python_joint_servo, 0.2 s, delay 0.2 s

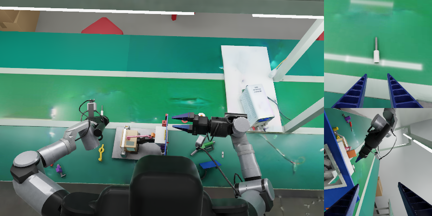R joints -27 -37 9 -81 -121 75 105, 394 -69 265, 4 99 -11, 20 10 98, 69. L joints -43 65 -64 -94 24 45 13, 489 327 57, 63 8 -77, 13 -99 1, 37. Camera 30 -11 1227, 41 0 -91, 3 -100 1
right.servo_j([-0.465, -0.647, 0.155, -1.417, -2.109, 1.312, 1.832])
right.gripper.move(0.069)
left.servo_j([-0.752, 1.143, -1.114, -1.647, 0.424, 0.782, 0.220])
left.gripper.move(0.037)

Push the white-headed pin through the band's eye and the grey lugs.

right.gripper.move(0.070)
left.servo_j([-0.782, 1.043, -1.140, -1.454, 0.444, 0.700, 0.278])
left.gripper.move(0.029)
